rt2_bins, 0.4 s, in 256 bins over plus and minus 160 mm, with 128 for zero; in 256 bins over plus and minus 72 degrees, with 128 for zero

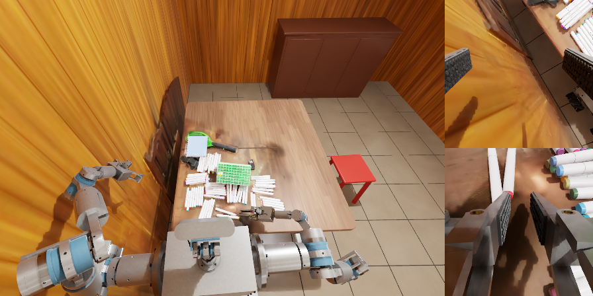R 352 -193 32, 30 77 -57, 93 -37 0, 22. L 456 370 459, 56 -2 -83, -51 -79 -32, 93. Camera -125 -38 1325, 62 -4 -78, -7 -100 -1

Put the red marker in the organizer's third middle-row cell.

0 119 141 124 128 128 128 193 128 128 128 128 128 128 2
